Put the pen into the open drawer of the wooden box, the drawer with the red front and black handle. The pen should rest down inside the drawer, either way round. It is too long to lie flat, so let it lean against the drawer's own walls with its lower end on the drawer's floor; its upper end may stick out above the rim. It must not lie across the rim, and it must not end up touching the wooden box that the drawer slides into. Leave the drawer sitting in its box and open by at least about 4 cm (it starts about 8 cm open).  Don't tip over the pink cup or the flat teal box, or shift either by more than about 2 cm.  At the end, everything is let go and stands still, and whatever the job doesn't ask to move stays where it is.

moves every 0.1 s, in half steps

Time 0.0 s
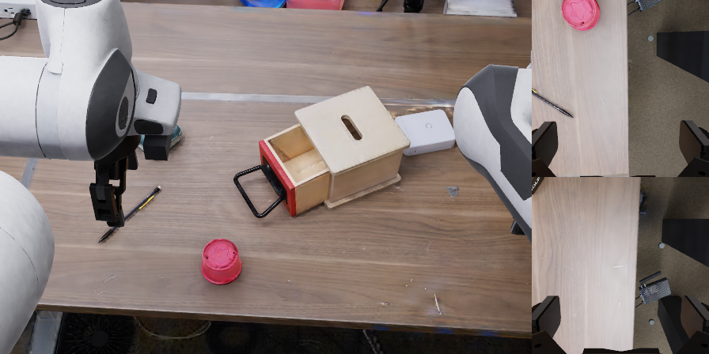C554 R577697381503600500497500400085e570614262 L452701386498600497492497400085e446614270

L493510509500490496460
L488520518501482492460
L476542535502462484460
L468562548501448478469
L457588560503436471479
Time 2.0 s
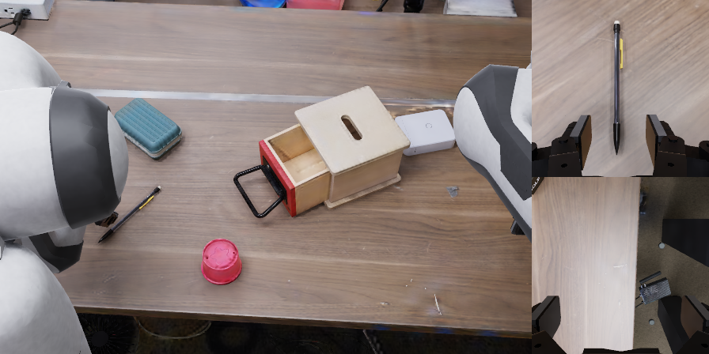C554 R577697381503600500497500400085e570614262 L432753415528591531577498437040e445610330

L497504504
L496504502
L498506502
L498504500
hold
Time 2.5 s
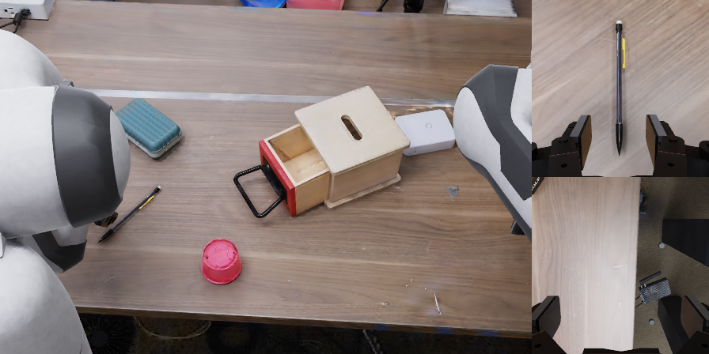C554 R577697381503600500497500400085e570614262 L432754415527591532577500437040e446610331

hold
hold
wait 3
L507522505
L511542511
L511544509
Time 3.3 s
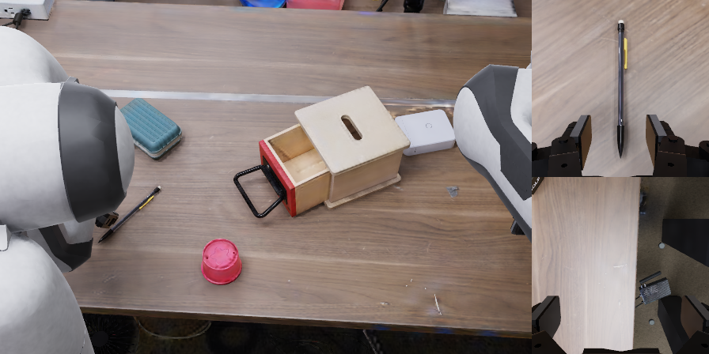C554 R577697381503600500497500400085e570614262 L432756416526591533578500437040e446611333

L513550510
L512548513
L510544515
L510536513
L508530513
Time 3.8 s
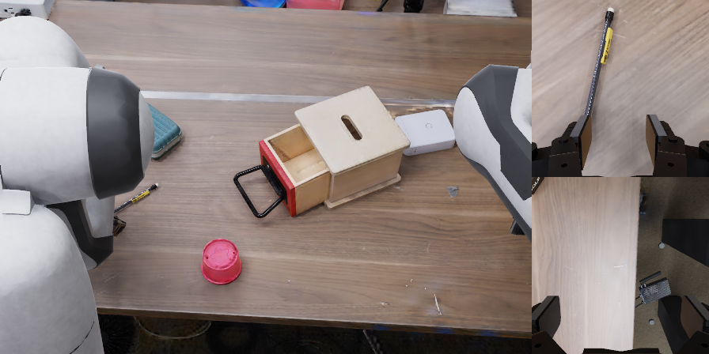C554 R577697381503600500497500400085e570614262 L433763417526591532578500437040e449615342

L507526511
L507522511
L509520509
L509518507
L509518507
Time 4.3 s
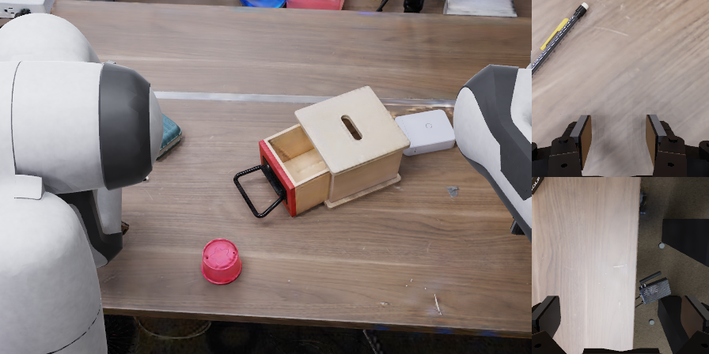C554 R577697381503600500497500400085e570614262 L434767418525591532578501437040e450617346

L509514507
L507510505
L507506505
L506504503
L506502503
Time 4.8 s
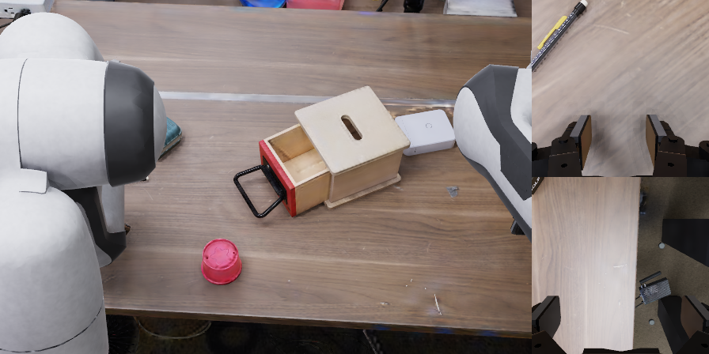C554 R577697381503600500497500400085e570614262 L434769419525592532578501437040e450618347

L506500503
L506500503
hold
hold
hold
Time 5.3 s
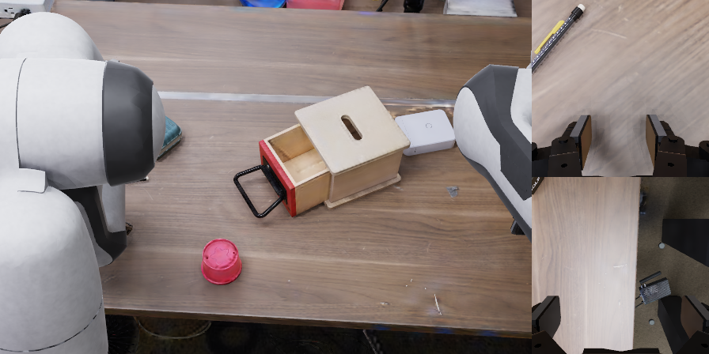C554 R577697381503600500497500400085e570614262 L435769419526591532577500437040e450618348

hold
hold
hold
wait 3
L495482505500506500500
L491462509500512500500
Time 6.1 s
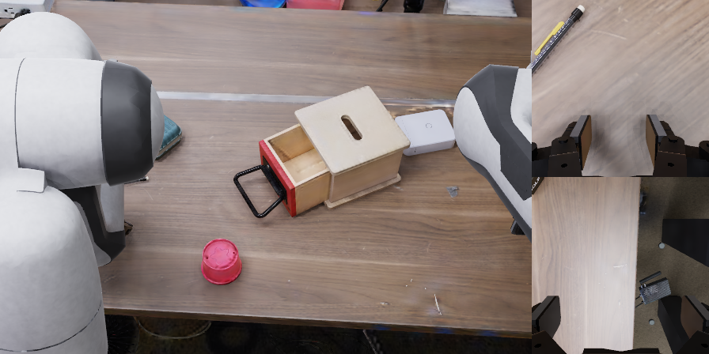C554 R577697381503600500497500400085e570614262 L435769419527591531576500435040e449618347

L479450525500526498500
L468442536502536498500
L459448545502542498500
L456460548500546498500
L457480548498548498500
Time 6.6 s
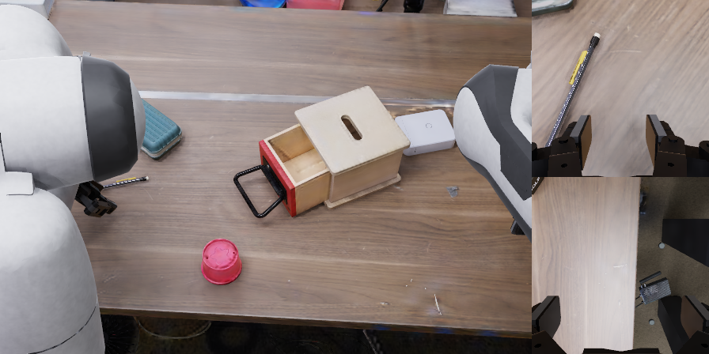C554 R577697381503600500497500400085e570614262 L429761427535590524556500417040e446618347

L457500548498548500500
L468512534496536502500
L469528530496532502500
L475532527496530502500
L477530525496528502500
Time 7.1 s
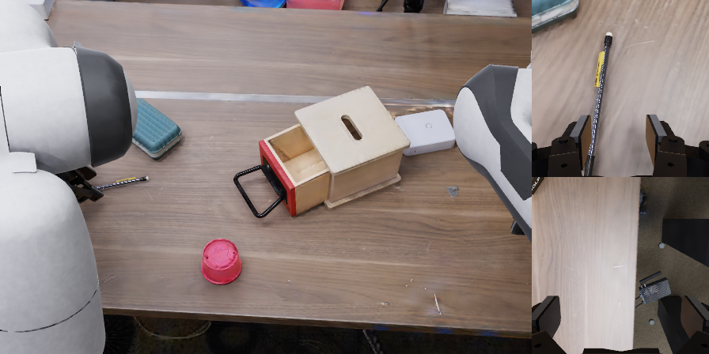C554 R577697381503600500497500400085e570614262 L424762434540590516536500407040e443622353

L478530521496522502500
L482526516498516502500
L485524512498514502500
L489522509498512502500
L491514505498508502500
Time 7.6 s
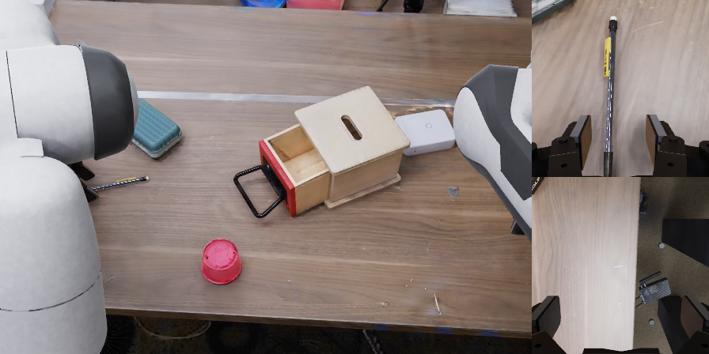C554 R577697381503600500497500400085e570614262 L422767436541590512528500404040e442627359

L493512505498506502500
L494512503
L496510500
L496510500
L498506500
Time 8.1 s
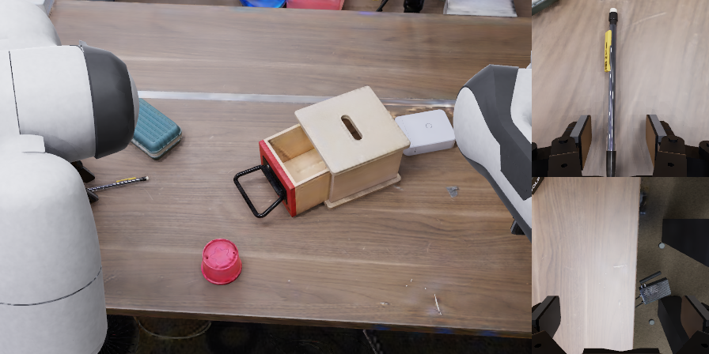C554 R577697381503600500497500400085e570614262 L421769436541591511526500403040e442629360

hold
hold
hold
L496498502
hold
hold
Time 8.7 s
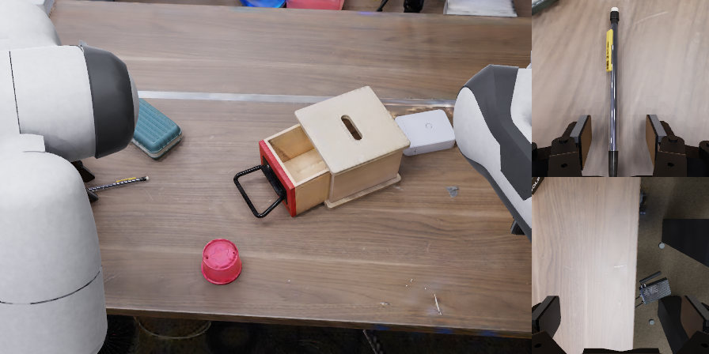C554 R577697381503600500497500400085e570614262 L421769437541591511526500403040e442629361

hold
hold
hold
hold
L502502500498500500488
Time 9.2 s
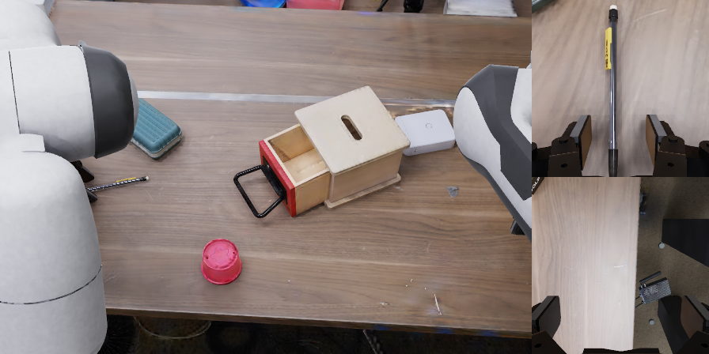C554 R577697381503600500497500400085e570614262 L421769437541591510525500403038e442629361

L500504500498500500488
L500504500498500500464
L500502500500498500472
L502500500500498498474
L502500502500498500484
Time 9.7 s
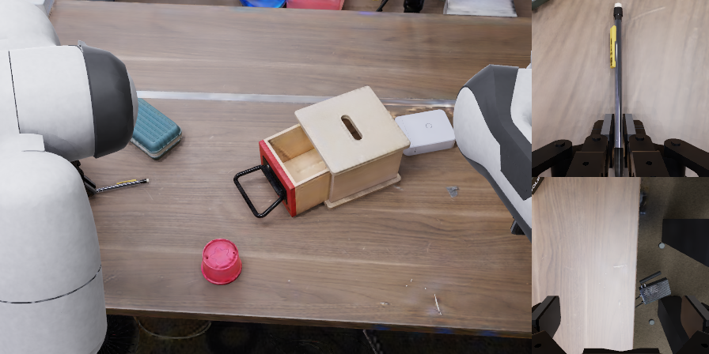C554 R577697381503600500497500400085e570614262 L420769437541591510524499403007e441629361

L502500502500498500493
L502500502500498500493
L502500500500498500493
hold
hold
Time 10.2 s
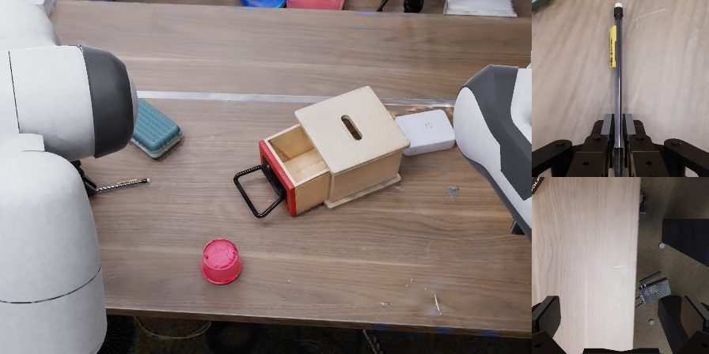C554 R577697381503600500497500400085e570614262 L421769437541591510525499403007e442629360

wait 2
L502480500
L504460500
L518422500500498502493
L530386496499498504493
L561358488497494508493
L588346479497492510493
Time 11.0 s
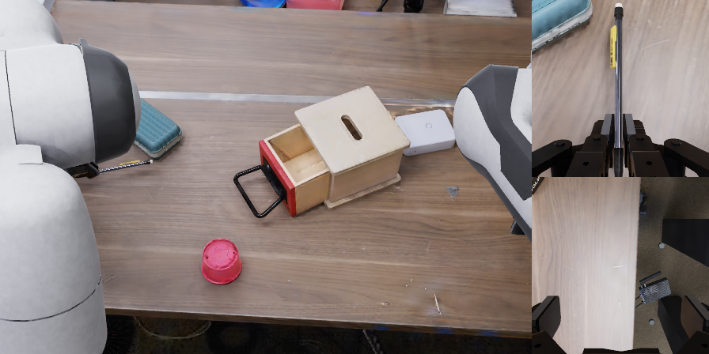C554 R577697381503600500497500400085e570614262 L425756440537592510528499404007e444623354

L617354469496490515493
L633370464496488519493
L640392461495486521493
L644410460495484523493
L646428462495484523493
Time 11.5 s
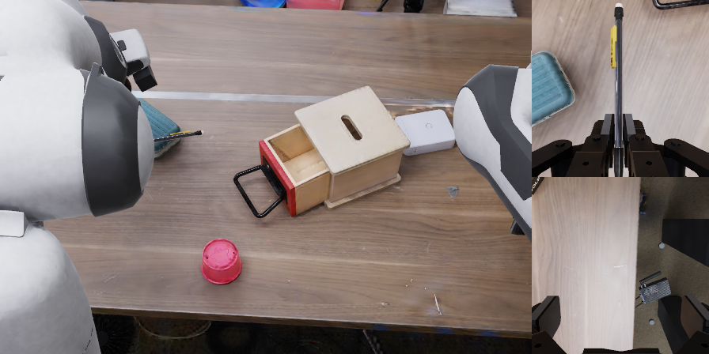C554 R577697381503600500497500400085e570614262 L451735438525597507535498407007e450612335

L647438466495484523493
L649452468495486523493
L648462472495486523493
L632474476494488519493
L617482482494488517493
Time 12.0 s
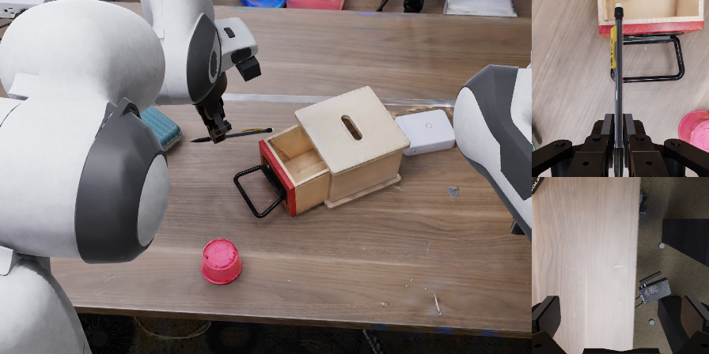C554 R577697381503600500497500400085e570614262 L482727434512599505544499410007e454610328

L587488489494492515493
L566496496494494513493
L540500501495496511493
L525504503495496509493
L506504503497498506493
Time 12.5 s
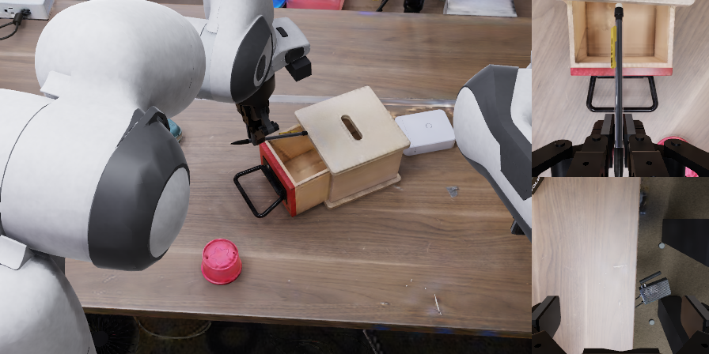C554 R577697381503600500497500400085e570614262 L495727432507600503547499412007e458611329

L498500502497500506493
L492498503
L492496501
L494496501
L494498501
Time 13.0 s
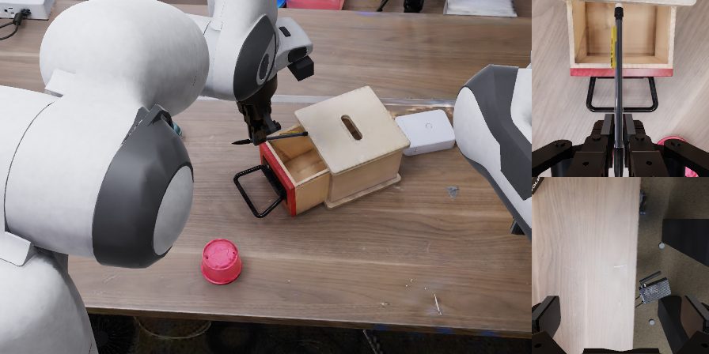C554 R577697381503600500497500400085e570614262 L495727432505600502547499412007e458611330

L494498501
L496500500
hold
hold
hold
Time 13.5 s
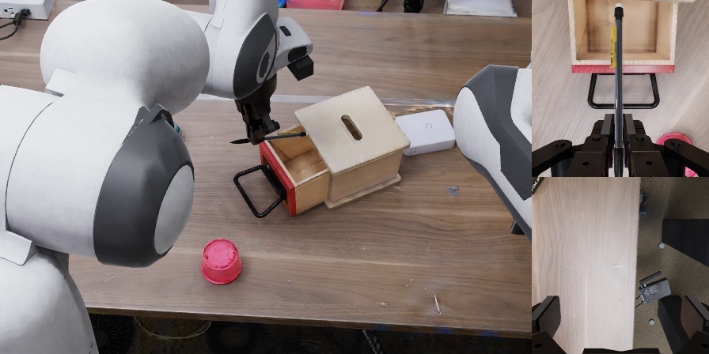C554 R577697381503600500497500400085e570614262 L495727432504600501547499412007e458611330

hold
hold
hold
L500508498495500509493
L499516494490500519493
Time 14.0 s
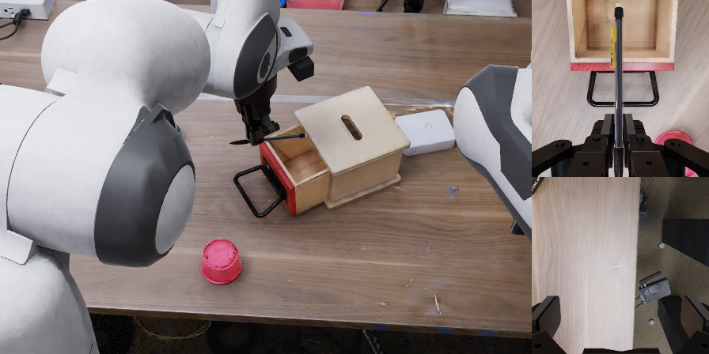C554 R577697381503600500497500400085e570614262 L494727432502600500547499412007e460612331

L514532500486500530493
L530548510480500537493
L551560524482500534493
L563568537485500528493
L557562539490500519493
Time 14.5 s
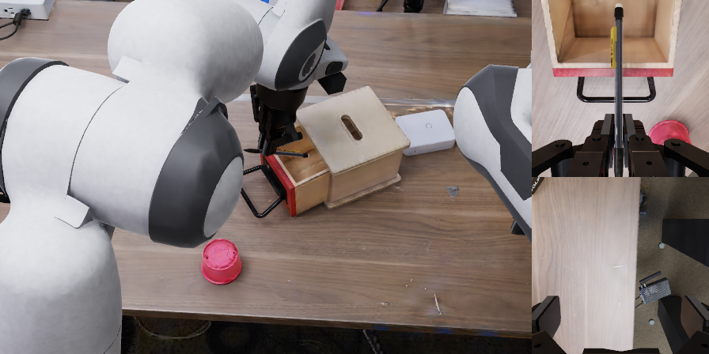C554 R577697381503600500497500400085e570614262 L500735432482598490547500412007e468617340

L549556538494500513493
L538546534495500509493
L532536528497500504493
L527526521
L522522515
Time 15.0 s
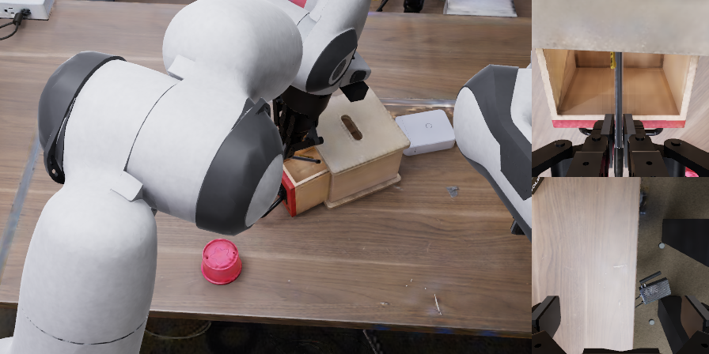C554 R577697381503600500497500400085e570614262 L507743437476596488547501412007e476625349

L520520512
L517518508
L517518506
L515516504
L515516504
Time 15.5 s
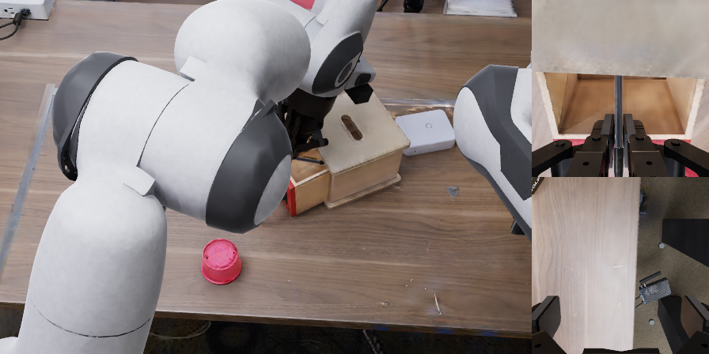C554 R577697381503600500497500400085e570614262 L509746439475596488547501412007e478628351

L515518504
L514514502
L512510501
L510506501
L510504499
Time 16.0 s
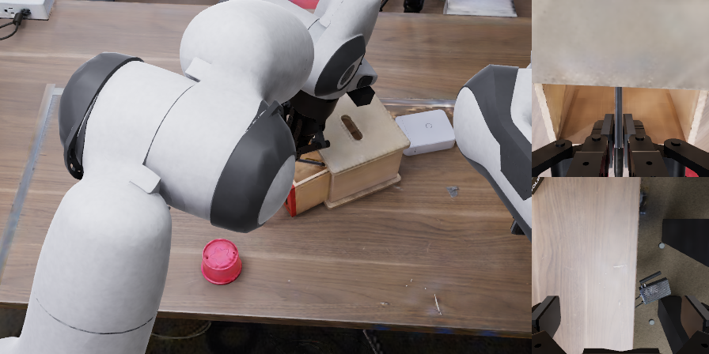C554 R577697381503600500497500400085e570614262 L509747439475596488546501411007e479629352

L508504499
L508504499
L508504499
L506504499
L504504501
L502502502
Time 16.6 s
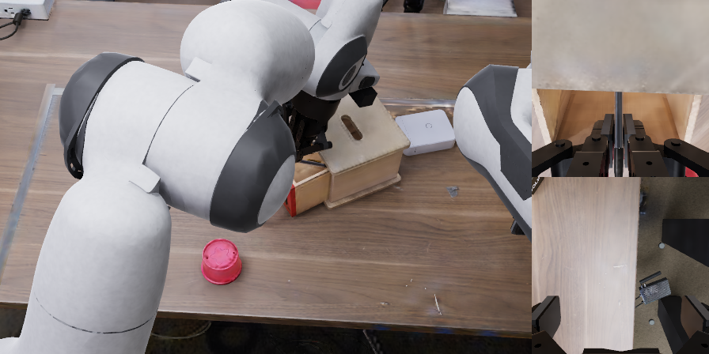C554 R577697381503600500497500400085e570614262 L510748439476596487547500411007e479629352

hold
hold
hold
hold
hold
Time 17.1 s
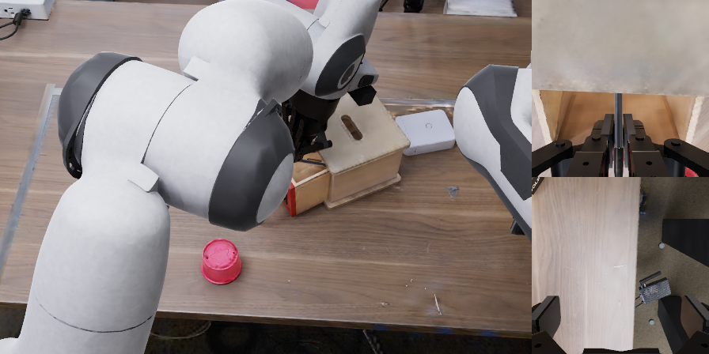C554 R577697381503600500497500400085e570614262 L510748439477596487547500412007e479629352

L500500500500502500529
L498500500500502500529
L498500500500502500529
L498500500500502500525
L498500500500502500515
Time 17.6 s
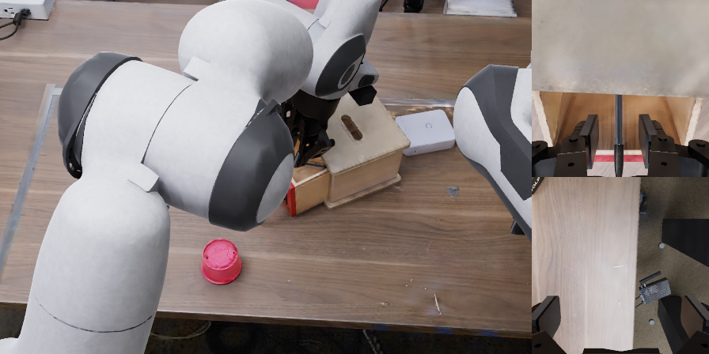C554 R577697381503600500497500400085e570614262 L511748439477596488547500412033e479629352

L498500500500502500506
hold
hold
hold
hold
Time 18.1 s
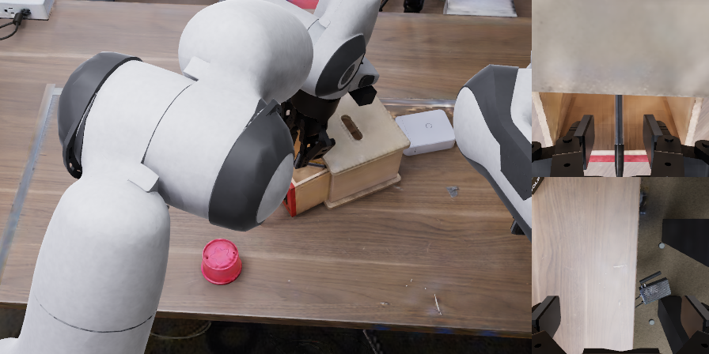C554 R577697381503600500497500400085e570614262 L511748439477596488546500411036e478629352

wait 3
L496478499
L496454497500500498500
L487414494503500494500
L480376486505498489500
L469360476506498485500
L459360461506498483500
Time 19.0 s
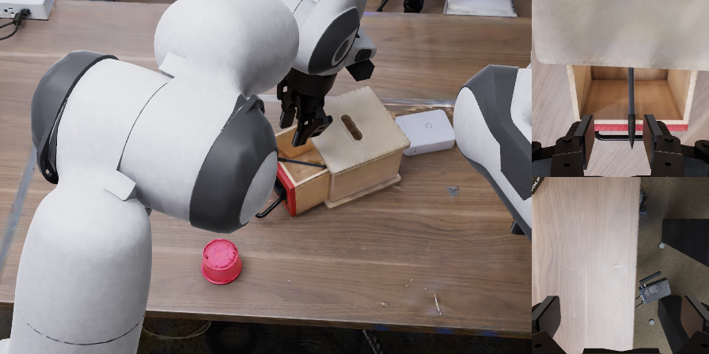C554 R577697381503600500497500400085e570614262 L509734442482598493546502411036e474624347

L460388455504498483500
L464416450500500486500
L477452457499500490500
L487478463
L494494470
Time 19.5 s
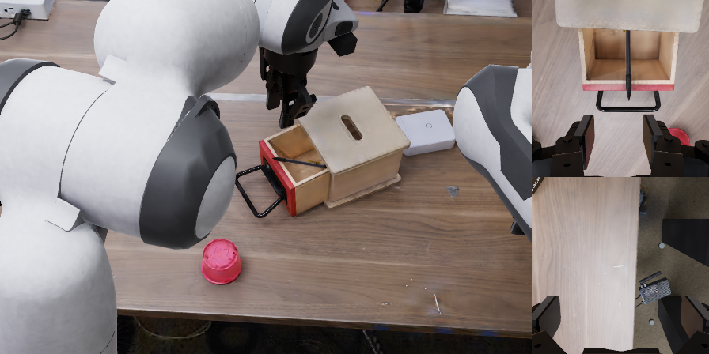C554 R577697381503600500497500400085e570614262 L504721438489599495546501411036e466616338

L499498478
L500498482
L502494484
L502492486
L503492490
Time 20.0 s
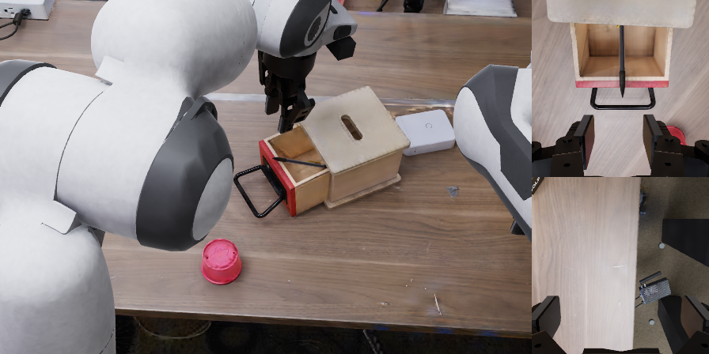C554 R577697381503600500497500400085e570614262 L504721437489599494547500412036e466615338

L501494492
L501498496
hold
hold
hold
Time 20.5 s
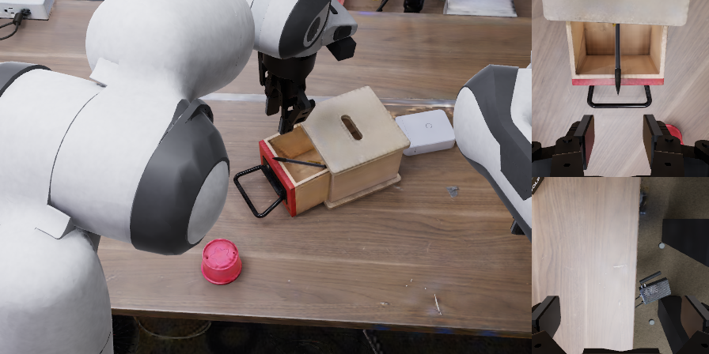C554 R577697381503600500497500400085e570614262 L504720435490599494546499411036e465615336

hold
L500502504
L500502504
hold
hold
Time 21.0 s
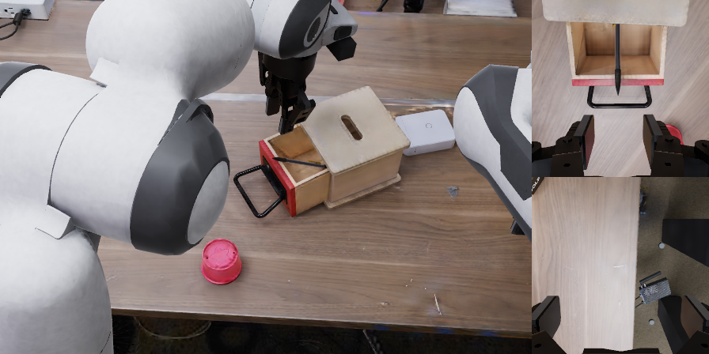C554 R577697381503600500497500400085e570614262 L504720435490599494546499411036e465615336

hold
hold
hold
hold
hold
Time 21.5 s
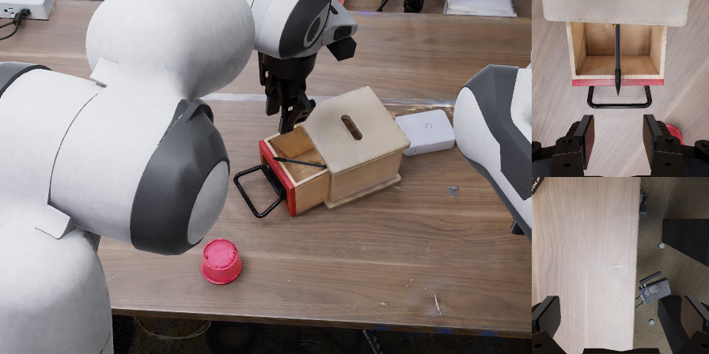C554 R577697381503600500497500400085e570614262 L504720435490599494546499411036e465615336

hold
hold
hold
hold
hold
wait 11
done
